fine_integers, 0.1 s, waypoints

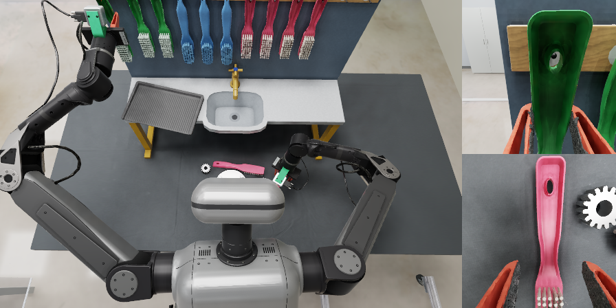R 371 -210 71, -17 11 -98, 56 83 0, 49. L 650 339 610, 100 0 -2, 0 -100 -1, 25. Camera -17 24 1172, 41 -2 -91, -2 -100 1
37094,-21046,7100,-8570,-28184,-902,4903,65049,33892,60961,-22367,90,-21976,2538

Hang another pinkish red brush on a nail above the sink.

36320,-20336,3673,-8612,-28072,-926,4988,65485,33781,60410,-22483,102,-21913,0
